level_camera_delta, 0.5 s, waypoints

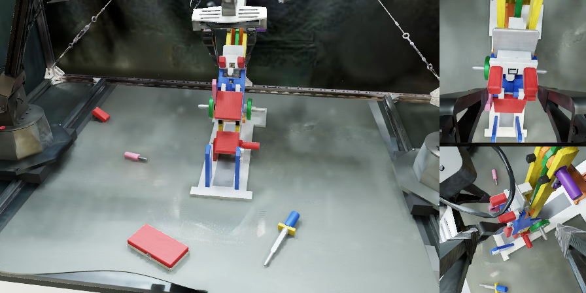R 127 239 957, -72 69 -7, 47 57 67, 66. L 25 362 872, 7 98 21, 100 -5 -7, 57. Camera 587, 0 56 83, 100 0 0

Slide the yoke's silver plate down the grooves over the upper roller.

R500501500500500500501 L499518483499501502460
